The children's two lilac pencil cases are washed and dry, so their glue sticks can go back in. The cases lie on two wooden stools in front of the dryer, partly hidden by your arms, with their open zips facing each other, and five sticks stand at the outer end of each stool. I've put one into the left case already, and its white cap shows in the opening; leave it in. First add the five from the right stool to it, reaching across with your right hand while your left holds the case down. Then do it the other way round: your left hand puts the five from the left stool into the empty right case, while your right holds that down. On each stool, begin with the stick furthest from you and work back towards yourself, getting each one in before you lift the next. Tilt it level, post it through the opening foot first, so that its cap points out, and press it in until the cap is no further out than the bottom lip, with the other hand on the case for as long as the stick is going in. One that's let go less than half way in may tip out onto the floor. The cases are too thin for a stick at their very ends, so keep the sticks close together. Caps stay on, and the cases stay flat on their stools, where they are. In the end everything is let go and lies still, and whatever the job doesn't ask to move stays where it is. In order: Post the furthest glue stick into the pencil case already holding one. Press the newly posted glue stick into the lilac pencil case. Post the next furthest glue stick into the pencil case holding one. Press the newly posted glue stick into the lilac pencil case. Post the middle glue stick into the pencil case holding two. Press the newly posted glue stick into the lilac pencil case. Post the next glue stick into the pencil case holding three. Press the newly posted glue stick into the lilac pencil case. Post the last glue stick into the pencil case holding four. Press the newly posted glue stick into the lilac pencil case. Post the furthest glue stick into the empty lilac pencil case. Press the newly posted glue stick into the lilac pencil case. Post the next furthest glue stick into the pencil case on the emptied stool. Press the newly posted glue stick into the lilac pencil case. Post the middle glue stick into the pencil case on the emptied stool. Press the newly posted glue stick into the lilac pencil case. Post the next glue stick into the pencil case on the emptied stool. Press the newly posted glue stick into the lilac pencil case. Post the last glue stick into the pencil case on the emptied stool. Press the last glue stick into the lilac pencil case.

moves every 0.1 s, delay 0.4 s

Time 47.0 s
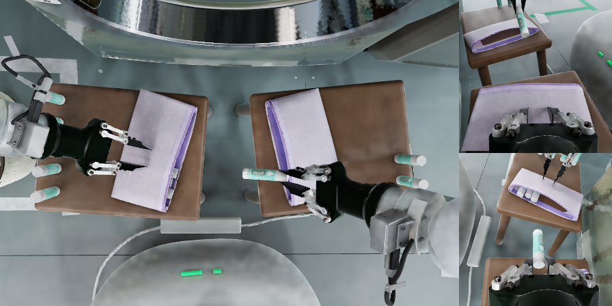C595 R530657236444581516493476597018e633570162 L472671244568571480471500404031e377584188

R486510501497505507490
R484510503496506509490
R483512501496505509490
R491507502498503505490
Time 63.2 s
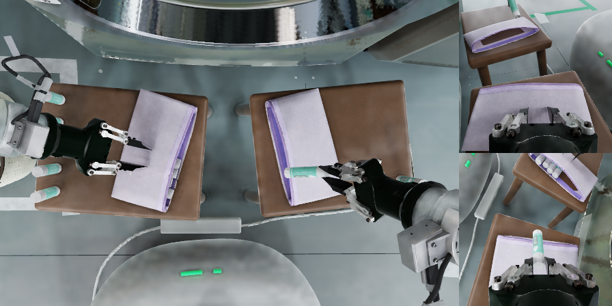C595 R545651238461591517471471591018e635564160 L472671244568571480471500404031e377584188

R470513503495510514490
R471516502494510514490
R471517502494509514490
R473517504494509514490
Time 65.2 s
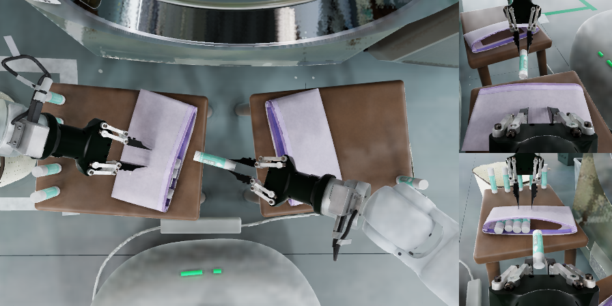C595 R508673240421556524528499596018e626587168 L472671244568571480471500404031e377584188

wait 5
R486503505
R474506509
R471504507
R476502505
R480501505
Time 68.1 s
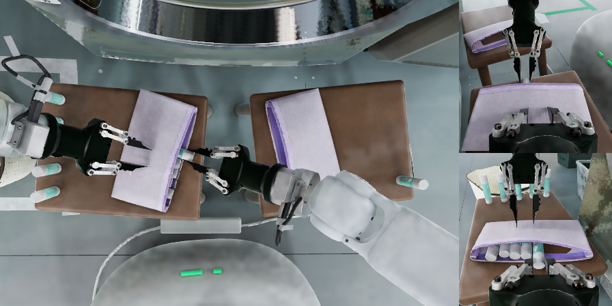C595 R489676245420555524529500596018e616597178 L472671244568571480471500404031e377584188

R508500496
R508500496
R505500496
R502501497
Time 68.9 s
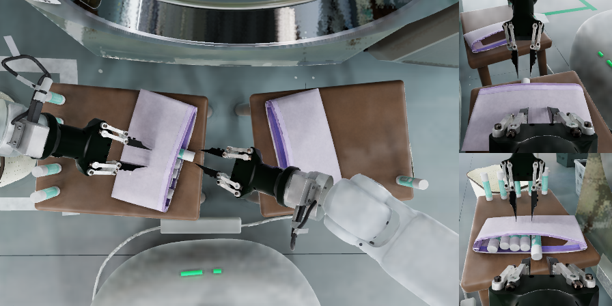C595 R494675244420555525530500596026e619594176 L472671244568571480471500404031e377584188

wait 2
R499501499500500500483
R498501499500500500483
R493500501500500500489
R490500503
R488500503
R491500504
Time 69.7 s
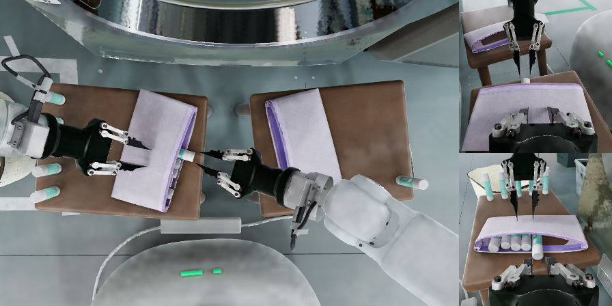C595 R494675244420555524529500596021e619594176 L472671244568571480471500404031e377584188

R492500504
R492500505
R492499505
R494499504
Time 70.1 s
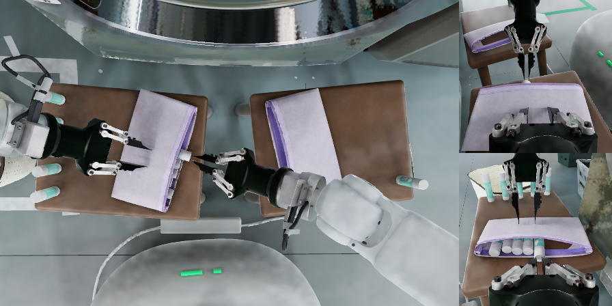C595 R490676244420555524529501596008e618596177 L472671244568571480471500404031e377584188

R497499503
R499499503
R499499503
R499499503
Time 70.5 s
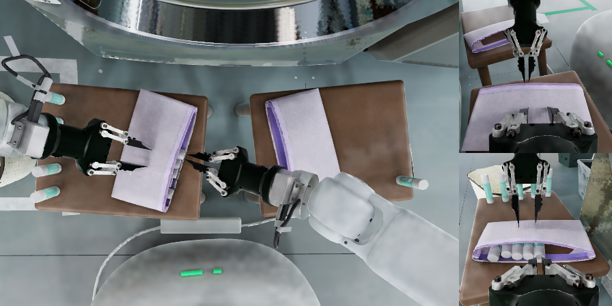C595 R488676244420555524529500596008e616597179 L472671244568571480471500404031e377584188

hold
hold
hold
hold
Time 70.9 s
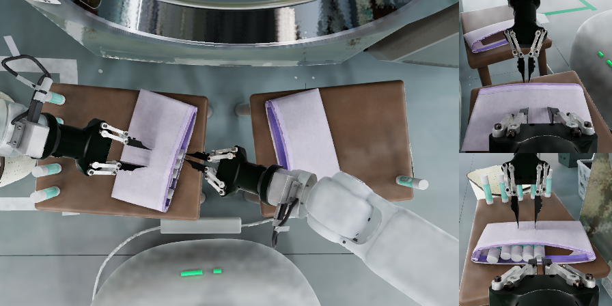C595 R487676245420555524529500596008e616597179 L472671244568571480471500404031e377584188

hold
R514490495502497496529
R528480491503494492529
R535478489505492488520
R534482488506491486506
R519490490503494492500
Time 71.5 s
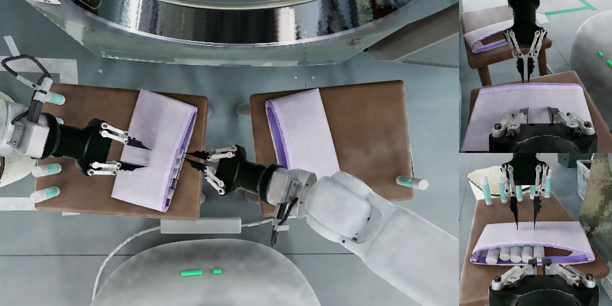C595 R488675245421556524529500596011e616596179 L472671244568571480471500404031e377584188

R519491491503494492500
R528490488504491487500
R520490494504494492500
R520492492503494492500
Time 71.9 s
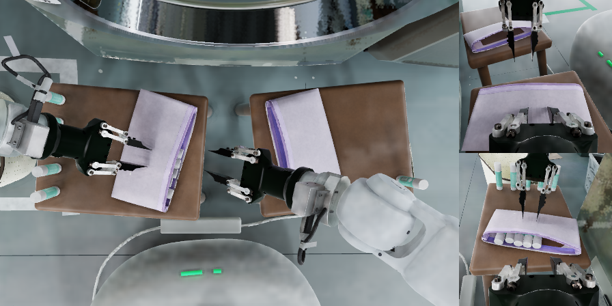C595 R500667243428566521518489598036e623586177 L472671244568571480471500404031e377584188

R528492487504491487500
R520491494504494492500
R520493491503494492500
R530494487504491487500
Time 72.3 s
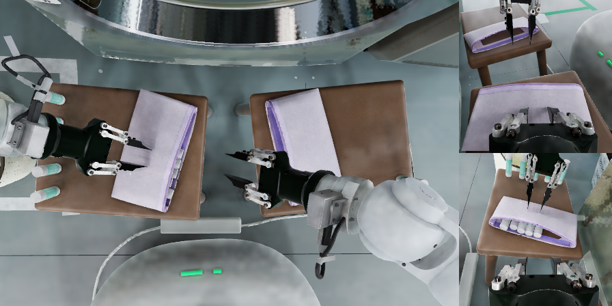C595 R508663240435574518506482598036e626579175 L472671244568571480471500404031e377584188

R521493493503494492500
R521495492503494492500
R530494489504491487500
R521494492503495491500
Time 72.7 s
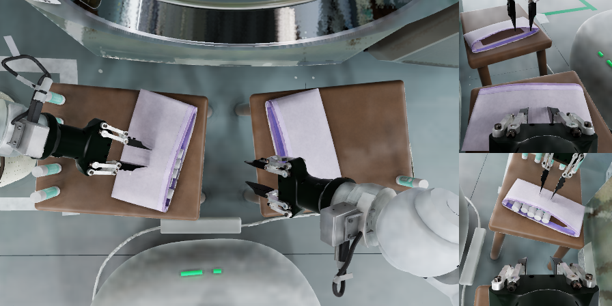C595 R518660238445582516492476597036e629573172 L472671244568571480471500404031e377584188

R520495492503495492500
R530495489504491488500
R521496492503494492500
R521497491503494492500
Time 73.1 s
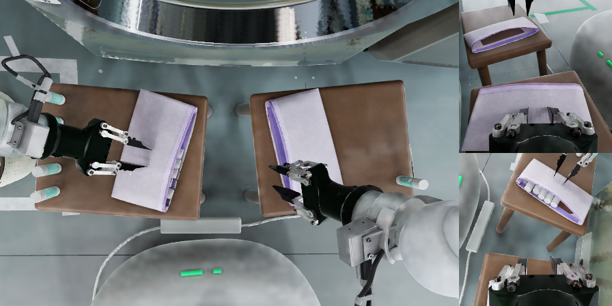C595 R528656236455588517479472594036e631568169 L472671244568571480471500404031e377584188

R530496489504491487500
R521496493503494492500
R520497492503494492500
R532497490504492487500
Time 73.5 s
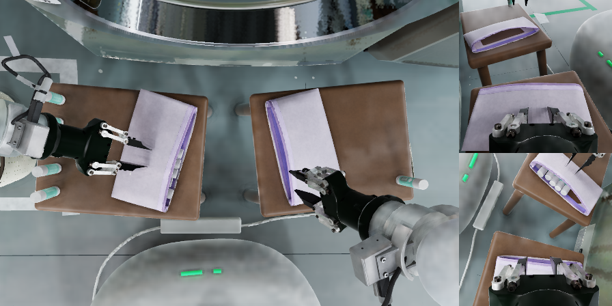C595 R537654234465592518467470590036e633565166 L472671244568571480471500404031e377584188

R521498491502494492500
R521499491503494492500
R531498491505491488500
R521498491502495492500
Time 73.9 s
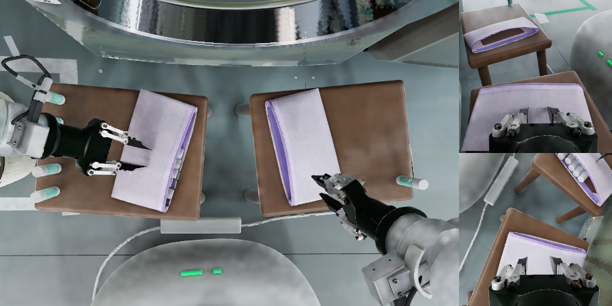C595 R545652232476595521455470584036e634562162 L472671244568571480471500404031e377584188

R522499492502495491500
R531499492505491487500
R521500491502494492500
R522502490502495492500
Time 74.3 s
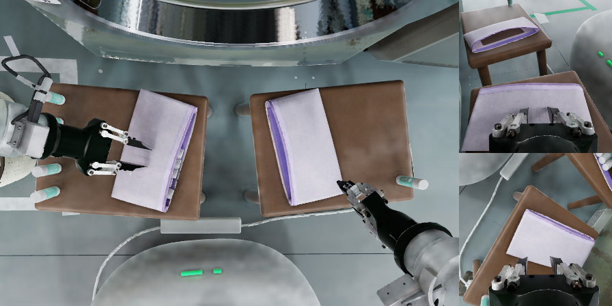C595 R557651230488596526441473576036e636560155 L472671244568571480471500404031e377584188

R531501493505492488500
R522502490502495492500
R522504490501495492500
R532504493504491487500
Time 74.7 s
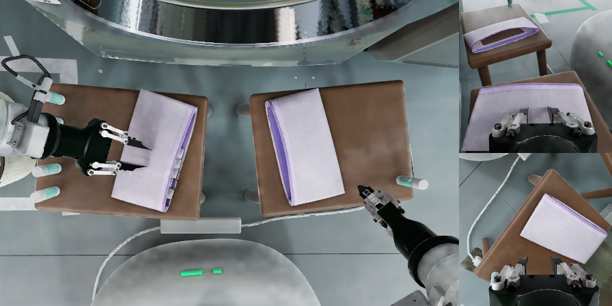C595 R567650229499595531431477569036e637559150 L472671244568571480471500404031e377584188

R522505491502495492500
R518506491501496494500
R522506496503494491500
R523508493502495491500
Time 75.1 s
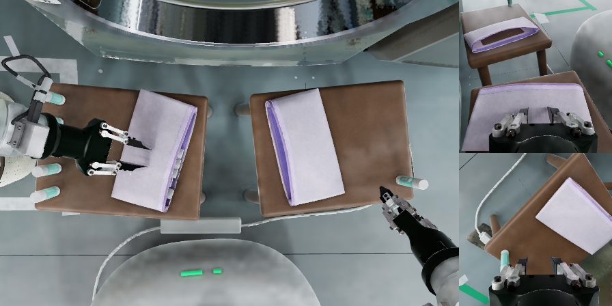C595 R578650228509592538421484559036e638558143 L472671244568571480471500404031e377584188

R512506493500497495500
R509506496500497496500
R510507498502496496500
R510509497501497496500
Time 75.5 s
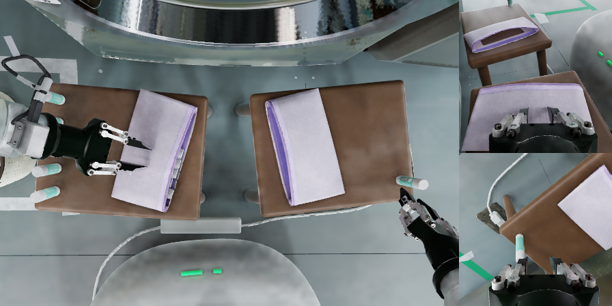C595 R586651228516589543416490553036e638557137 L472671244568571480471500404031e377584188

R510508496500498496500
R508506498500498497500
R507506497500498497500
R508506497501498496500
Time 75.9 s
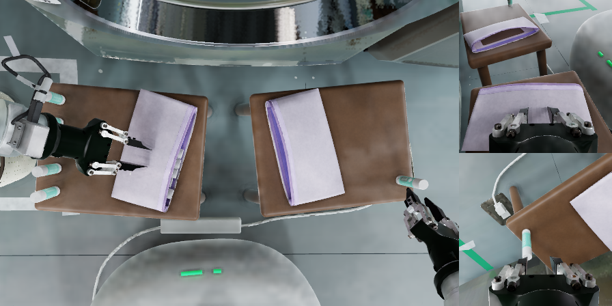C595 R590653227520586547412495547036e638556134 L472671244568571480471500404031e377584188

R507506497500498497500
R505505497
R504502498
R502501498
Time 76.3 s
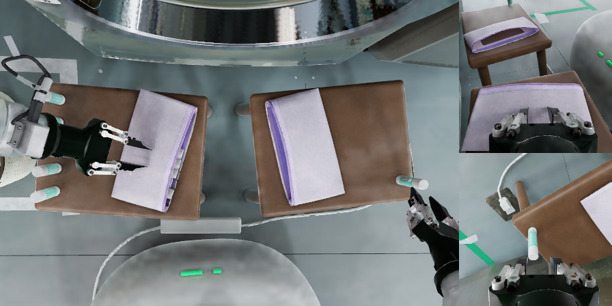C595 R593655228523584549410498544036e638556134 L472671244568571480471500404031e377584188

R502501498
R501501498
R501501498
R501501498
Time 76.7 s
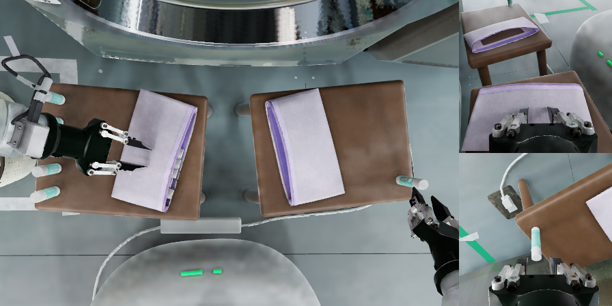C595 R595656227523584549410500543036e638556133 L472671244568571480471500404031e377584188

R501501498
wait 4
R501505503
R503510506
R503511506
R502509505
R501507505
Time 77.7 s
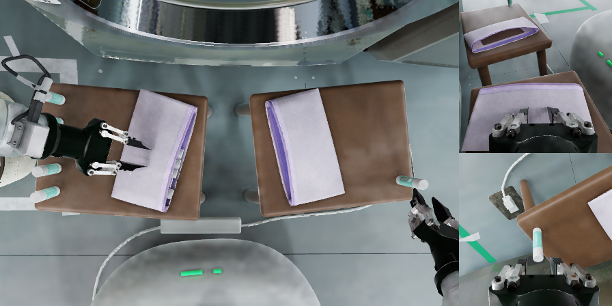C595 R595657227524584549410500543036e638556133 L472671244568571480471500404031e377584188

R501506505
R501506505
R501507504
R500505503
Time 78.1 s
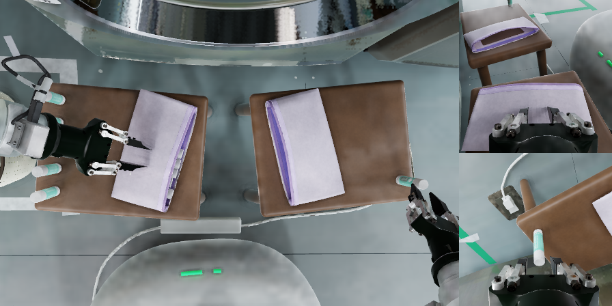C595 R596660228524584549410500543036e638557136 L472671244568571480471500404031e377584188

R500502502
R499500502
hold
hold
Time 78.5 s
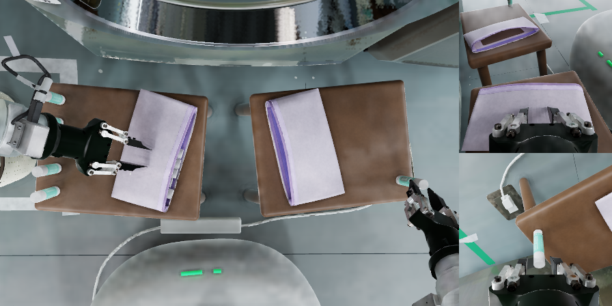C595 R597663230524584549410500543036e638557138 L472671244568571480471500404031e377584188

R499500501501500500464
R500500501501500500464
R499501500500500500476
R499501499500500500483
R499501500500500500483
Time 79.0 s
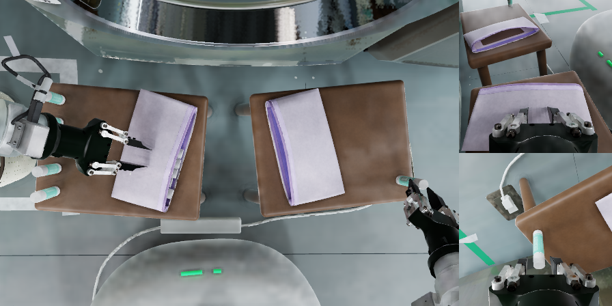C595 R597663230524584549410500543031e638558138 L472671244568571480471500404031e377584188

R500501499500500500483
R496485500498503504490
R492470501496507509490
R487463507497509512490
R483466510497510513490
R478473510497510513490
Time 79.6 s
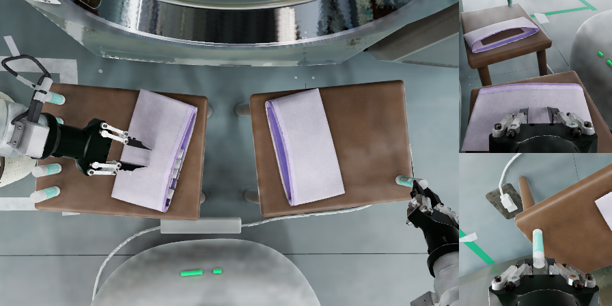C595 R596663230523585548410500544018e638558138 L472671244568571480471500404031e377584188

R475478512497510513490
R471484511496510513490
R470488512496510513490
R469493512496509514490
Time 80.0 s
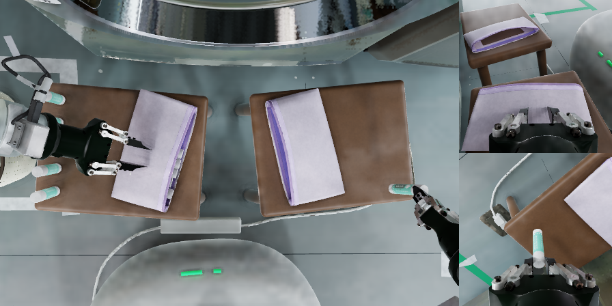C595 R590653229514591539417490555018e638557136 L472671244568571480471500404031e377584188

R469496511496510514490
R469498511496510513490
R468500511495509513490
R469503510495510514490
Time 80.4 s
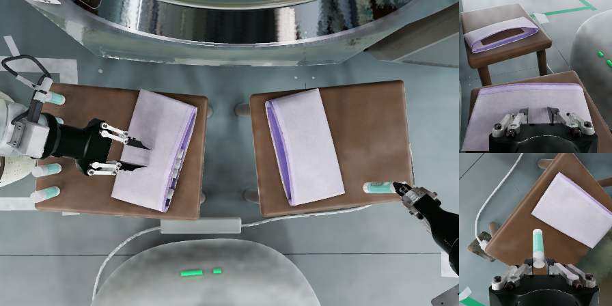C595 R576647232499596529431478569018e638558144 L472671244568571480471500404031e377584188

R469505510495510514490
R470506509495510514490
R470507510495510514490
R471509509495510514490
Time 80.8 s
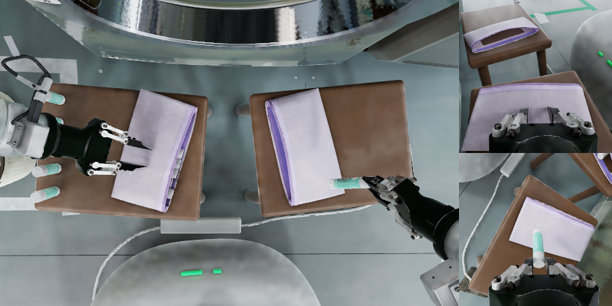C595 R563647234483596522447472580018e637559152 L472671244568571480471500404031e377584188

R471510509495510513490e496514511
R471510508494510513490e496516511
R469508510495510514490
R471511511495511514490
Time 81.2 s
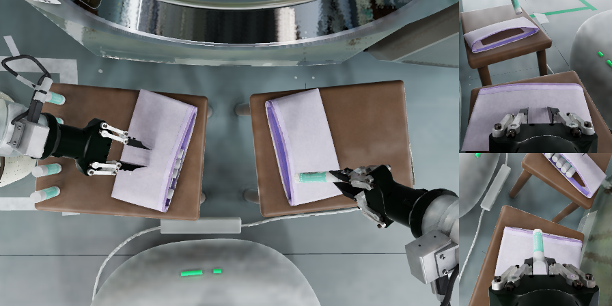C595 R549651237465592517466470589018e635562158 L472671244568571480471500404031e377584188

R472514509495510514490
R473514509495510514490
R473514509494510514490
R473516509494510514490
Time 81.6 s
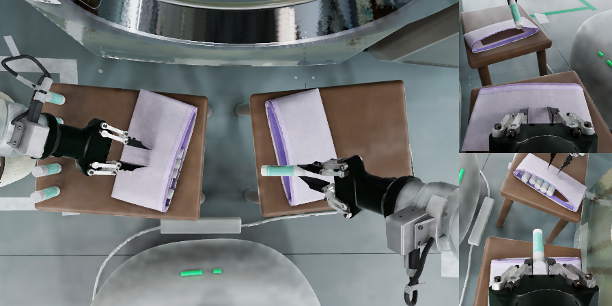C595 R537655239450585516486474596018e634567162 L472671244568571480471500404031e377584188

R473517509495510514490
R476516508495509512490
R480514507496508510490
R484510507497506509490
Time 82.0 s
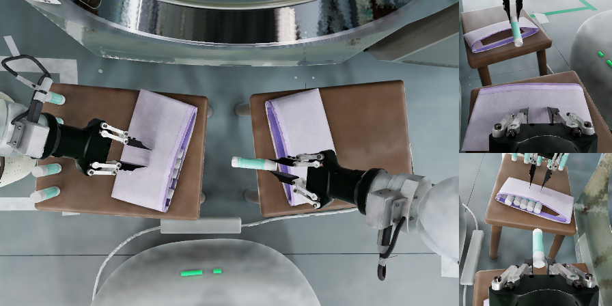C595 R525662241435574517505482598018e631573166 L472671244568571480471500404031e377584188

R492506504498503505490
R494504505499503504490
R492504506499504505490
R493506504498503504490
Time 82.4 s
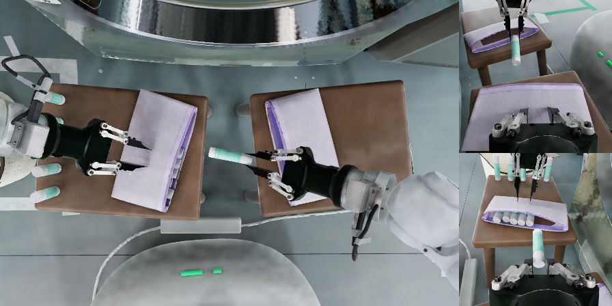C595 R515668243426564521520492598018e628580169 L472671244568571480471500404031e377584188

R494504504499502503490
R495503504500502503490e497510499
R495503504499503504490e497510498
R495502505499503504490
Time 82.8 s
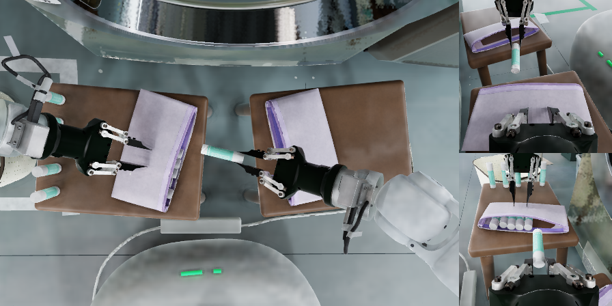C595 R512671244423560522525496597018e627584170 L472671244568571480471500404031e377584188

R495502505500502503490
R497501503
R499499503
R500498503
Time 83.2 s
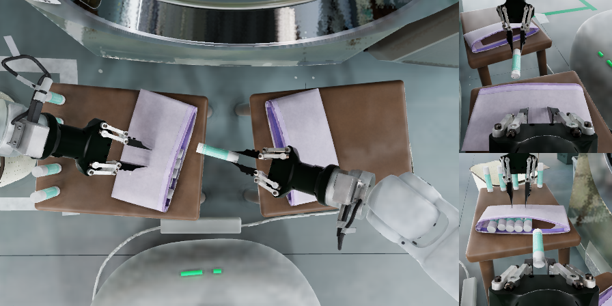C595 R510673245421556524528499596018e626587170 L472671244568571480471500404031e377584188

R500498503
R500498502
hold
hold
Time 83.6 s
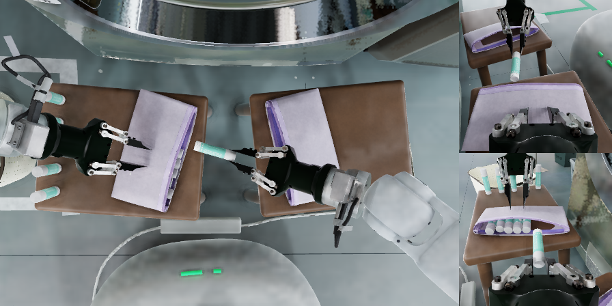C595 R509674245420555524529500596018e625588170 L472671244568571480471500404031e377584188

hold
R487503505
R475506509
R474505508
R478503505
R481503504
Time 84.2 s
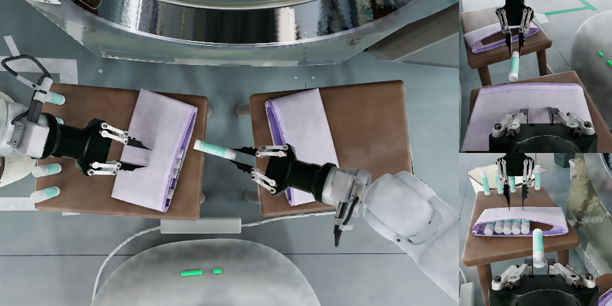C595 R508674246420555525530500596018e624589171 L472671244568571480471500404031e377584188

R482501503
R486501502
R489501502
R491501502
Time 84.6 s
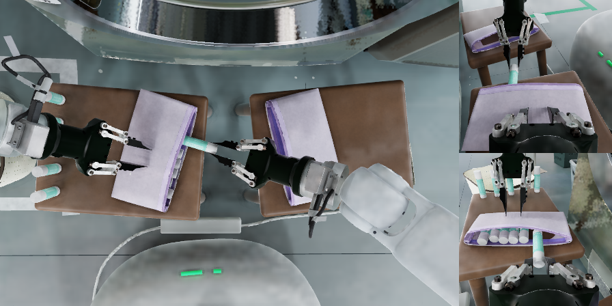C595 R500675249420555525530500595018e620593175 L472671244568571480471500404031e377584188

R492501502
R493501501
R493501501
R493501501
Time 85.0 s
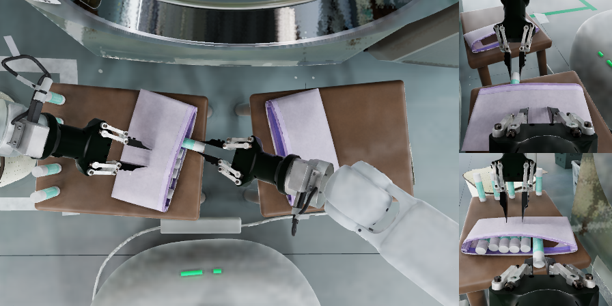C595 R494676249420555525529500596018e617595178 L472671244568571480471500404031e377584188

R495501501
R498501501
hold
hold
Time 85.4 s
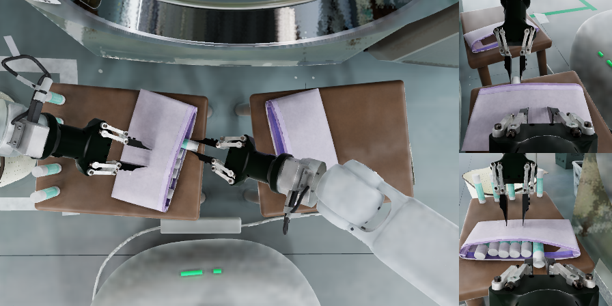C595 R491676250420555525529500596018e616596180 L472671244568571480471500404031e377584188

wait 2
R505500498499500499514
R508500497499500499508
R509499496500500500506
R508500496
R508500495
